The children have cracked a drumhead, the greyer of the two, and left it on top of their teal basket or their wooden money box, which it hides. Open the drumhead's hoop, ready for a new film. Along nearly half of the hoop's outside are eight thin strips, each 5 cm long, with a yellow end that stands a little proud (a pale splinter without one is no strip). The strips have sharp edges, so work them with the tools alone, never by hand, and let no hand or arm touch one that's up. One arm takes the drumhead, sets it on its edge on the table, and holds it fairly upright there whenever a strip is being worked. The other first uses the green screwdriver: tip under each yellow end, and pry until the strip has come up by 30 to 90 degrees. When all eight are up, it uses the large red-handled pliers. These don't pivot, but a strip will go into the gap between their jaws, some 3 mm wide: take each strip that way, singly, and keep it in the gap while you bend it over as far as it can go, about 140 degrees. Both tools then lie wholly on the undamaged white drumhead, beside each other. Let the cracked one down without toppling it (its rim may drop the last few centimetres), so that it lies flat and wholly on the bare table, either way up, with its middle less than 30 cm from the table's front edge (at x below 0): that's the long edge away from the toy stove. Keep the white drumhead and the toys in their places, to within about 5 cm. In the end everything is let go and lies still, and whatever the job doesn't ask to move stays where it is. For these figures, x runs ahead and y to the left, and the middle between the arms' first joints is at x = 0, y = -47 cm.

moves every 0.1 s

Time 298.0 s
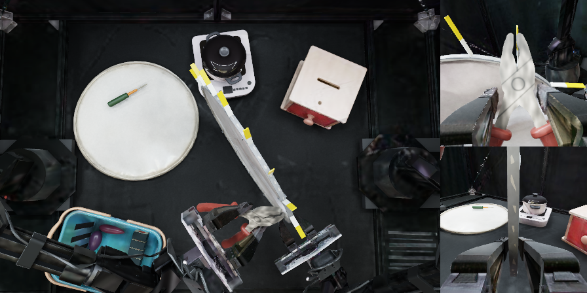C585 R535683230447513584416502447010 L520642232584498554553520418036

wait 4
L503500500
L505500499501501500490
L506500501
L508500501
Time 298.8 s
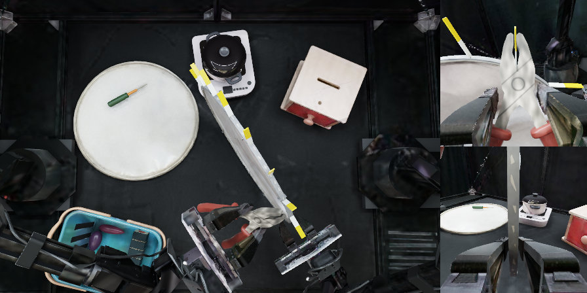C585 R535683230447513584416502447010 L520642232585498553552520417036

L507500502
L506500502
L505502502
L505502502
L505502501
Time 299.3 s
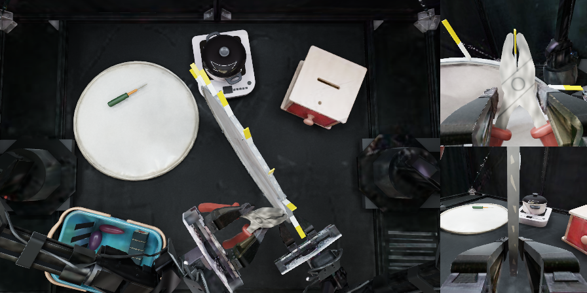C585 R535683230447513584416502447010 L521641232585498553552520417036

L505502502
L504502502
L502501501
hold
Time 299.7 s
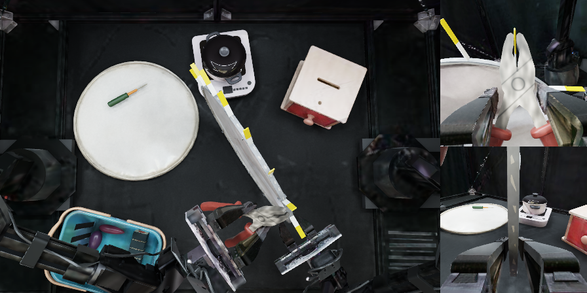C585 R535683230447513584416502447010 L522642232585498553552521417036

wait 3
L502501501
L503500502501500500490
L504500502
L504500504
L505499503
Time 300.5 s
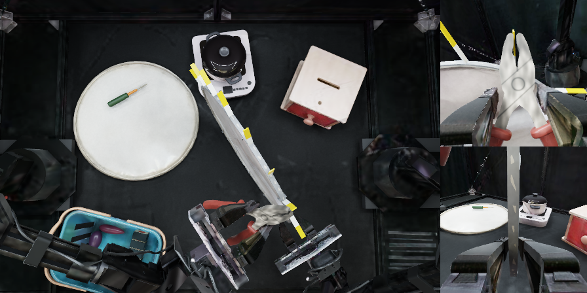C585 R535683230447513584416502447010 L523642233585497553552522417036

L505499503
L505497504
L505497503
L504498502
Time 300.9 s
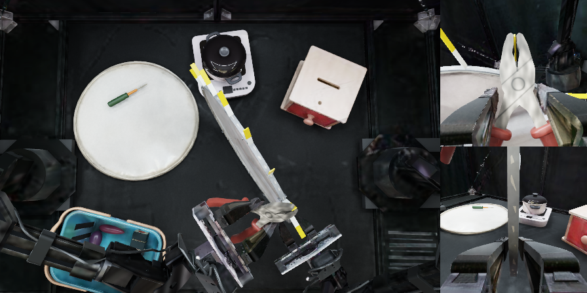C585 R535683230447513584416502447010 L525641234585497553552522417036

L502499501
hold
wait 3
L500500500507499504490
L500500499514499508490
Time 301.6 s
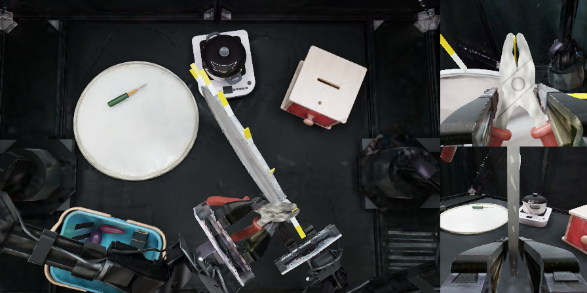C585 R535683230447513584416502447010 L526641234585497553552528419036

L500500498517499510490
L501499497518500511490
L501500497518500511490
L500501497518500511490
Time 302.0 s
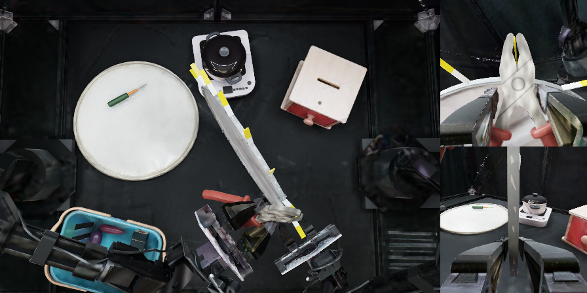C585 R535683230447513584416502447010 L526641234585497553547551428036

L500502496517500511490
L500501496517500511490
L501502496518500511490
L500503496518500511490
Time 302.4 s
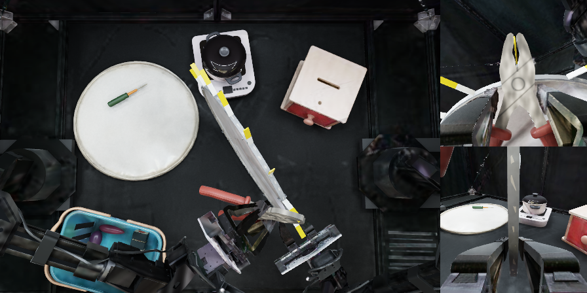C585 R535683230447513584416502447010 L526641234585497553537575445036

L500502496518500511490
L500503497517499511490
L500503496517500511490
L499503496517500511490
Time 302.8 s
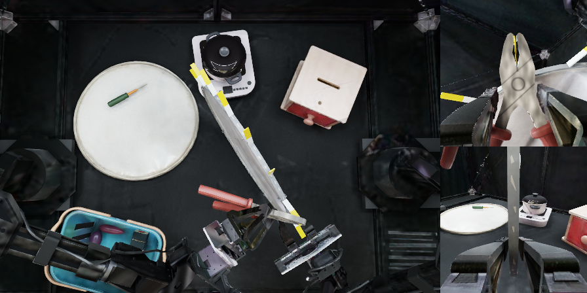C585 R535683230447513584416502447010 L527641234585498553524590465036

L499504496518500511490
L499504496518500511490
L499505496518500511490
L499505498518500511490
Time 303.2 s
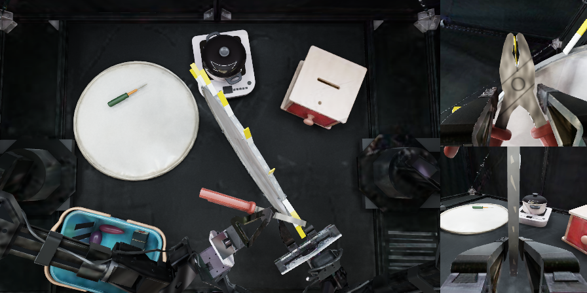C585 R535683230447513584416502447010 L527641234585498553511599487036

L498505497517500511490
L498506498517500511490
L498506498510500507490
L498506498504500503490
